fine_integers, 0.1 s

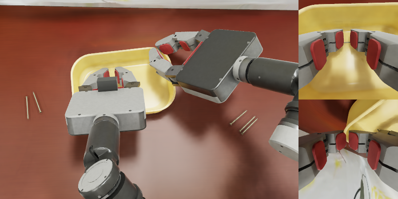R 634 52 58, 47 52 -71, -74 67 0, 9. L 593 166 19, 64 1 -77, 0 -100 -1, 21. Camera 313 112 769, 27 -5 -96, -6 -100 3
63357,5229,5751,-9708,21952,3950,929,59302,16632,1918,-29445,-23,-10733,2082

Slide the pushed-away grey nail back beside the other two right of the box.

63357,5232,5754,-9717,21942,3939,932,59513,16645,1821,-29458,-36,-10702,2089
